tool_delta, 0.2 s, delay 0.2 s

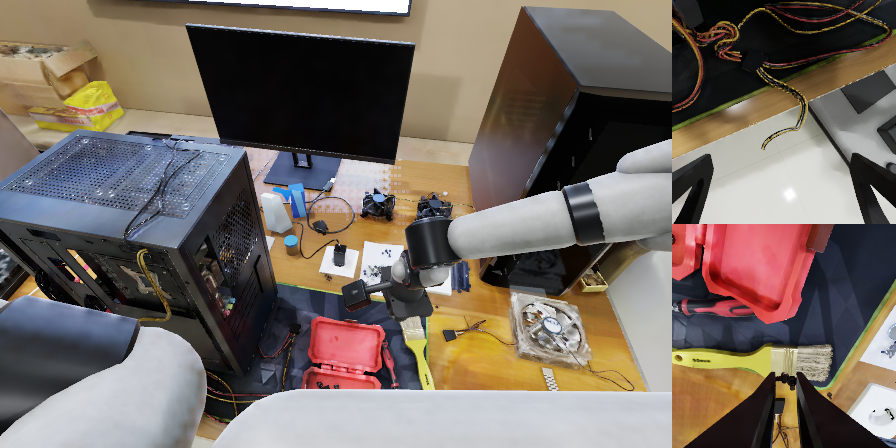R 121 575 318, 0 100 0, -16 0 99, 13. L -340 587 121, 29 86 41, 82 0 -58, 89. Base. Camera 678, 0 72 70, 100 0 0

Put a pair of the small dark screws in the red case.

R547474515500500500495 L500500500500500500501 B500500500
